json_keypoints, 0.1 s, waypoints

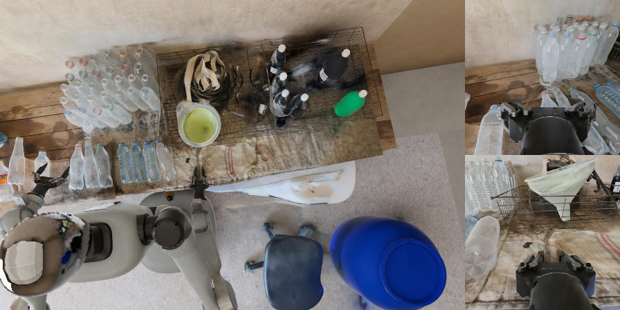R 236 -281 12, 91 -5 -40, -6 -100 -1, 27. L 308 342 147, 80 -22 -56, -27 -96 -1, 102. Camera 68 -435 1415, 15 -1 -99, -12 -99 0
{"right": {"points": [126.1, -275.5, 59.9, 237.1, -257.9, 11.7, 234.4, -305.0, 11.3]}, "left": {"points": [212.2, 368.1, 213.3, 291.8, 283.0, 146.0, 325.1, 400.1, 147.4]}}

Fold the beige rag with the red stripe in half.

{"right": {"points": [125.6, -275.0, 59.5, 235.7, -270.8, 10.9, 234.6, -290.8, 10.8]}}
